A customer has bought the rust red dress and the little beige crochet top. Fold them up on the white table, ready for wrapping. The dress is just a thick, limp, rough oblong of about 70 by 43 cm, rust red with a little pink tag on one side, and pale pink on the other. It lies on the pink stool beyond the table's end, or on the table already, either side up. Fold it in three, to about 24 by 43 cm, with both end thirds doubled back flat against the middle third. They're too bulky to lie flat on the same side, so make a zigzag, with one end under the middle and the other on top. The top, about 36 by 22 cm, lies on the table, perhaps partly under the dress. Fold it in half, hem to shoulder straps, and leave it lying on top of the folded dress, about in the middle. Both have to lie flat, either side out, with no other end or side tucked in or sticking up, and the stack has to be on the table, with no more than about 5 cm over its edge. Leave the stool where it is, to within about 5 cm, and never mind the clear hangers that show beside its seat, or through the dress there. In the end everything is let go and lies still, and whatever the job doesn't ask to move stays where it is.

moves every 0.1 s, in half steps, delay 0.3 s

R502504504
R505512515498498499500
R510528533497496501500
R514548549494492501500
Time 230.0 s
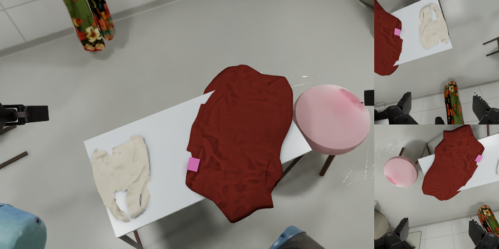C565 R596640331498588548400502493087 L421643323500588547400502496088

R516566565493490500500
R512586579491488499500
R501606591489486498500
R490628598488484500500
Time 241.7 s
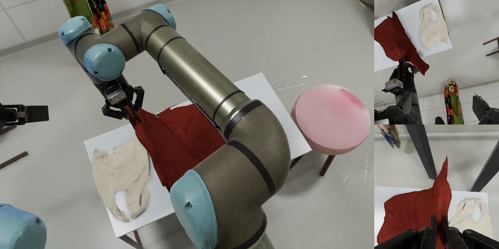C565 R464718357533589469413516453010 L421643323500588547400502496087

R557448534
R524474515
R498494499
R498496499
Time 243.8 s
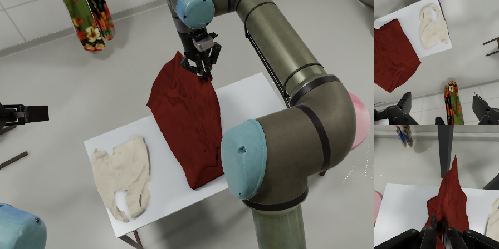C565 R517713389528590467413510452010 L421643323500588547400502496087

R521504504
R502502501
hold
R501504498
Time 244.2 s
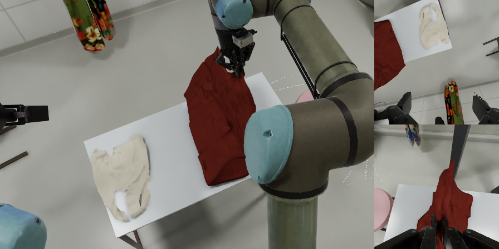C565 R541718395528590467414508450010 L421643323500588547400502496087

R501504498
hold
hold
R493516500502504501490
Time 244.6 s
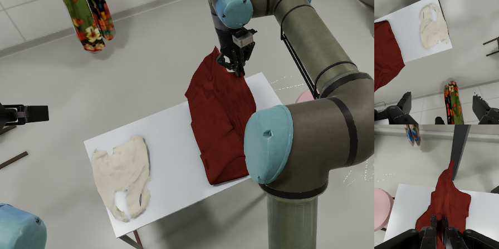C565 R541718395528590467414508450010 L421643323500588547400502496087

R473558502504512500490
R443616499508522503490
R417668489512532503490
R402696475514540504490
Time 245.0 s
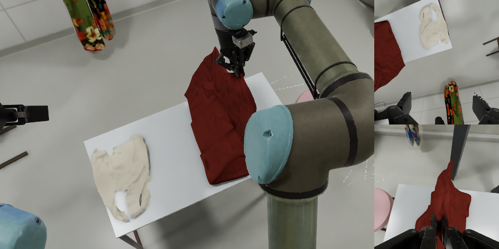C565 R541719395527591467413509451010 L421643323500588547400502496087

R395708459512544503490
R400700448510544504490
R415678441510538504490
R434638444507532504490
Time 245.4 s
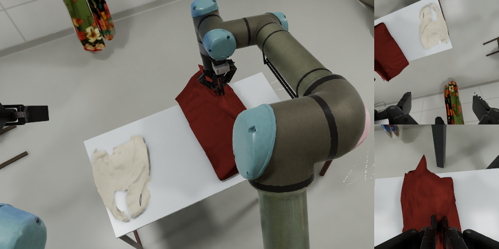C565 R526749393519593470405510471010 L421643323500588547400502496087

R458590459503520502490
R480540480499510502490
R493512493
R498502496
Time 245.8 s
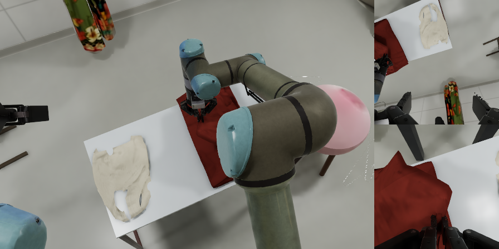C565 R511780383509595472400509496010 L421643323500588547400502496087

hold
hold
R498512499503500499490
R493536500507502500490
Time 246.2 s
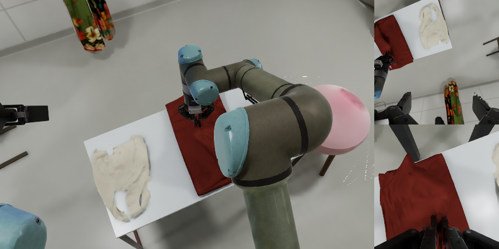C565 R510781382509595471400508497010 L421643323500588547400502496087

R485570502513506499490
R478596500518508497490
R477610495521510497490
R479608489523510498490
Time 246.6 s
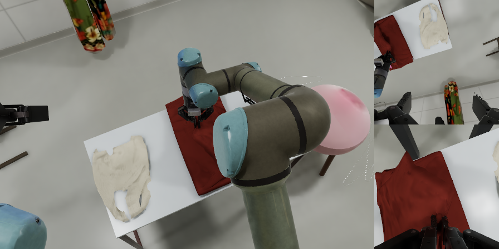C565 R509785382509596474400508498010 L421643323500588547400502496087

R481596485522510500490
R485576486519508500490
R490550489512504500490
R497524493
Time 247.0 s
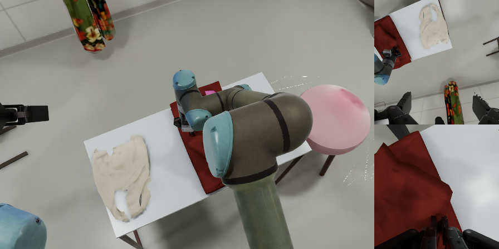C565 R505806381508599488401509506010 L421643323500588547400502496087

R499506497
hold
hold
hold
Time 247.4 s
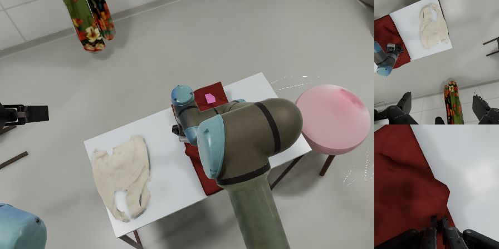C565 R503813380508599493401508508010 L421643323500588547400502496087

hold
R500500500500500500524 L500500500500500500460
R500500500500500500524 L500500500500500500460
R500500500500500500524 L500500500500500500460
R500500500500500500515 L500500500500500500463
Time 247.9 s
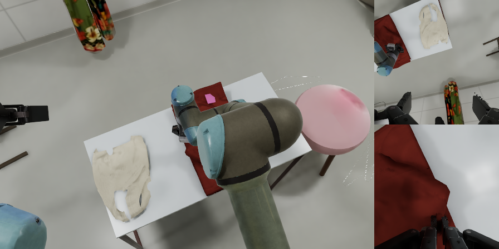C565 R503813380508599493401509508010 L421643323500588547400502496087

L500500500500500500480
L500500500500500500487
hold
hold
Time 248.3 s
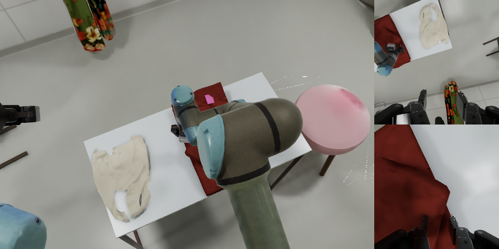C565 R503813380508599493401509508033 L421643323500588547400502496034

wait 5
R500488500
R500476500
R500470500
R499470502
R500468500
R500464500
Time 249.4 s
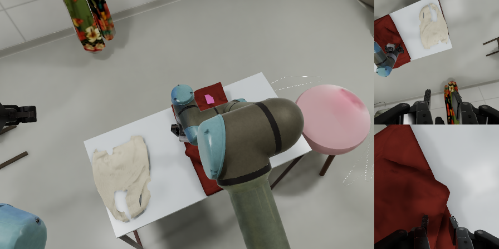C565 R503811379508599493401509508033 L421643323500588547400502496034

R500464500
R499466502
R499468502
R499476502
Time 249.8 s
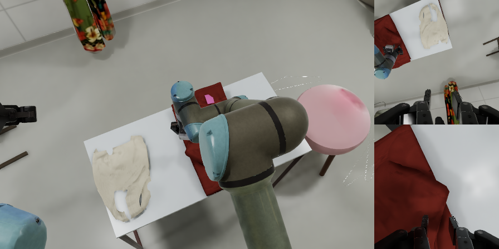C565 R503805379508599493401509508033 L421643323500588547400502496034

R500478500
R500480500
R500476500
R499480502
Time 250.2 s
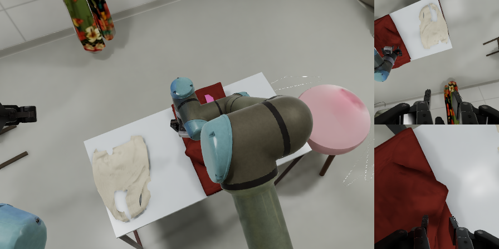C565 R503801380508599493401509508033 L421643323500588547400502496034

R500480500
R500482500
R500482500
R499486502
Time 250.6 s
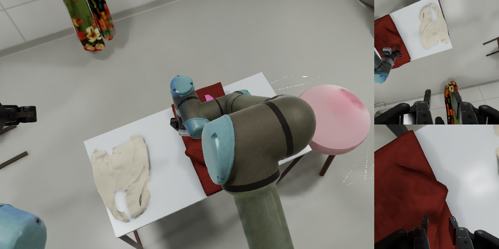C565 R503797380508599493401509508033 L421643323500588547400502496034

R500488500
R500488500
R500486500
R499488502
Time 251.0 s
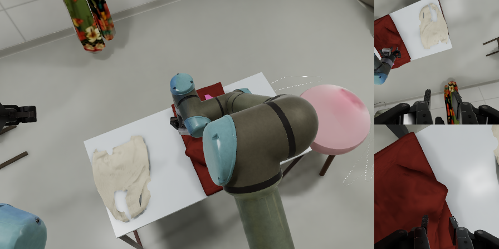C565 R503795379508599493401509508033 L421643323500588547400502496034

R499490502
R499490502
R501490503
R499490502
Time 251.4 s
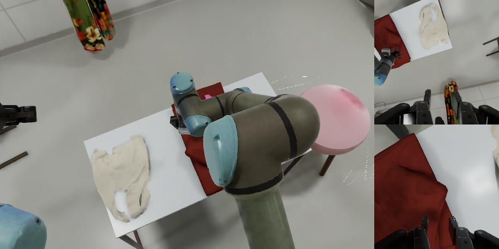C565 R503794379508599493401509508033 L421643323500588547400502496034

R500492500
R500490500
R500490500
R499490502
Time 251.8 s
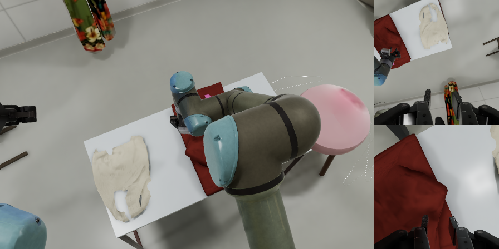C565 R503793380508599493401509508033 L421643323500588547400502496034

R500492500
R500492500
R499490502
R499492502
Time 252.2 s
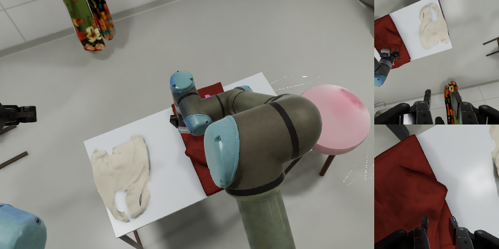C565 R503792379508599493401509508033 L421643323500588547400502496034

R499494502
R501496503
R501496503
hold
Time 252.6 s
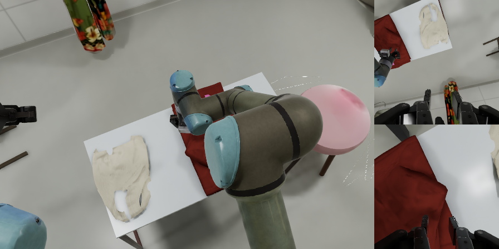C565 R503791379508599493401509508033 L421643323500588547400502496034

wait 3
R497500498
R488504492499492502500
R474510481499482502500
R460516470498468503500
R447526457496460502500
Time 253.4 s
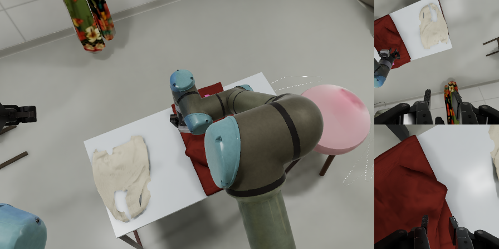C565 R503790380508599493401509508033 L421643323500588547400502496034

R438532449495452504500
R430536439494446506500
R424536433494438506500
R420540421494432506500
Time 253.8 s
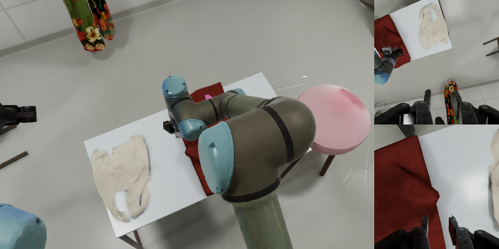C565 R496793374507600494401507488033 L421643323500588547400502496034

R417542414494428506500
R419544408493426507500
R419544403493424507500
R423544398495424508500
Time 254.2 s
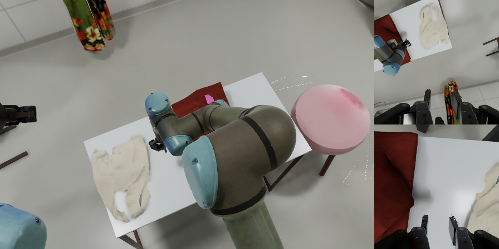C565 R482798362506600493413502450033 L421643323500588547400502496034

R426544396495424508500
R433544393494424506500
R438542396494426506500
R444540398494430506500
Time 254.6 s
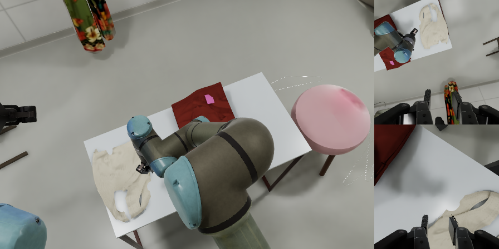C565 R467805346505600493447496416033 L421643323500588547400502496034

R451538402496434507500
R459534408496440507500
R466530416497446505500
R473526428495454504500
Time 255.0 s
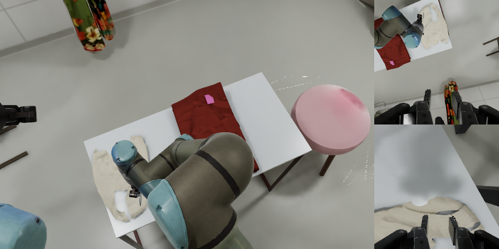C565 R455812328504600492490492401033 L421643323500588547400502496034

R479524439496462502500
R486518455496472502500
R492514471499484502500
R497508486500492500500
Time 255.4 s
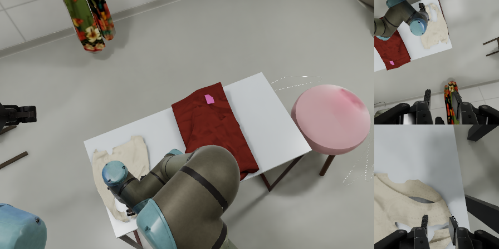C565 R449816314504600491523490403033 L421643323500588547400502496034

R502506494
R503506495
R503506495
R502506497
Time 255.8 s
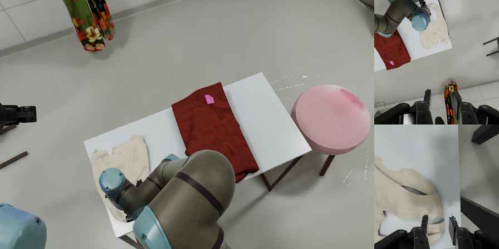C565 R447818309503599490533490406033 L421643323500588547400502496034

R502504497
hold
hold
L501502506
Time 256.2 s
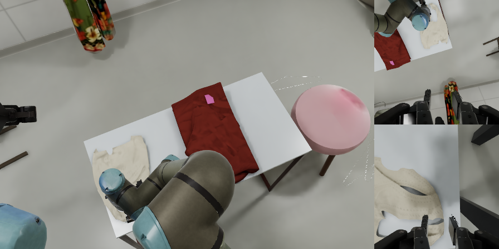C565 R447818309504599490534490406033 L421643323500588547400502496034

L506508520499504502500
L511516543497510505500
L517528566496516507500
L522538588495522508500
L525554609494526510500
L526570623491530511500
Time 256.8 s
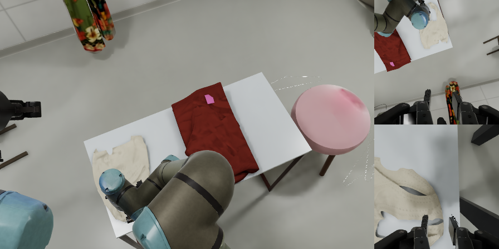C565 R447818309504599490534490406033 L422645328500589546400500500034

L525592635490532512500
L524614641490536512500
L522636647491540513500
L516658646491544511500
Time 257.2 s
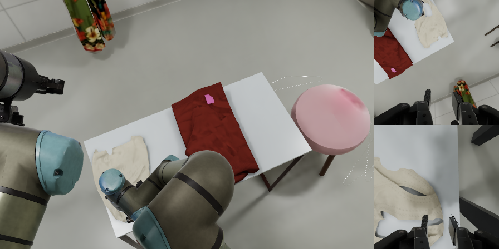C565 R447818309504599490534490406033 L428657351502591541402493519034

L512680641491544511500
L505702629489546510500
L501720614491546511500
L494736598492548509500
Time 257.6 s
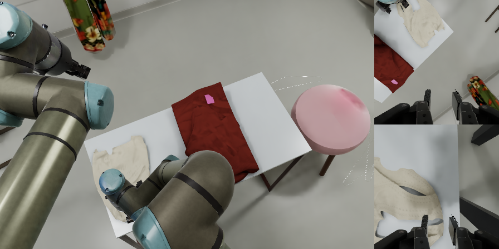C565 R447818309504599490534490406033 L431681374504593535410488542034

L488748578493546507500
L485752557492546505500
L481754533492544505500
L480748513493542503500
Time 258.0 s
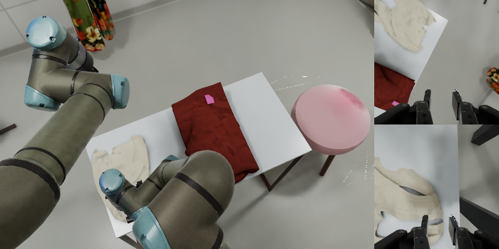C565 R447818309504599490534490406033 L431721395508596528427486567034

L478738493496540502500
L479722477497538501500
L481704467497534501500
L483680460497530501500
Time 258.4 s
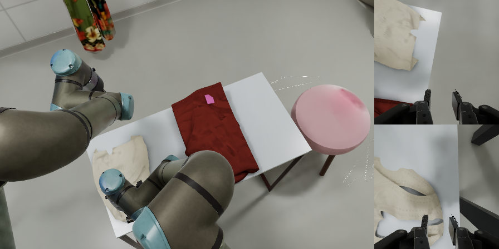C565 R447818309504599490534490406033 L428767401512597521449488585034

L485652457498524499500
L488622459498520499500
L490590467498514499500
L494554480500510500500
